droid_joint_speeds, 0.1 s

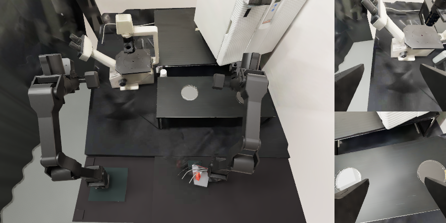R joints -13 83 97 -70 -3 0, 338 -346 299, 57 -7 -82, -19 -98 -5, 86. L joints 1 85 115 -72 -1 -1, 355 288 368, 74 3 -67, 4 -100 0, 86. Camera -113 -40 954, 45 -2 -89, -5 -100 0

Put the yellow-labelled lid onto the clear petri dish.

[-0.11, 0.09, 0.00, -0.09, -0.02, -0.02, 0.00, 0.00, 0.00, 0.00, 0.00, 0.00, 0.00, 0.00]
